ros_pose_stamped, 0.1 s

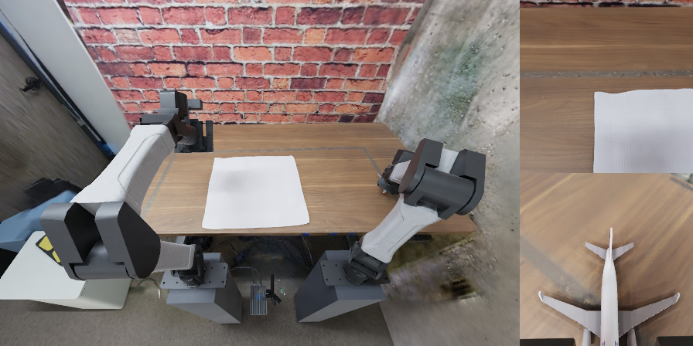R 313 -498 18, 48 -57 -67, -76 -65 1, 12. L 342 248 226, 75 -1 -66, -1 -100 0, 74. Camera -152 39 633, 68 0 -73, -2 -100 -2
right_pose: {position: {x: 0.3126, y: -0.4985, z: 0.0180}, orientation: {x: 0.829, y: -0.383, z: 0.369, w: 0.174}}
right_gripper: {position: 0.0124}
left_pose: {position: {x: 0.3417, y: 0.2476, z: 0.2255}, orientation: {x: 0.911, y: -0.007, z: 0.412, w: 0.003}}
left_gripper: {position: 0.0739}

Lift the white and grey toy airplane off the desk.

right_pose: {position: {x: 0.3125, y: -0.4978, z: 0.0211}, orientation: {x: 0.826, y: -0.382, z: 0.376, w: 0.176}}
right_gripper: {position: 0.0000}
left_pose: {position: {x: 0.3417, y: 0.2476, z: 0.2254}, orientation: {x: 0.911, y: -0.007, z: 0.412, w: 0.003}}
left_gripper: {position: 0.0727}
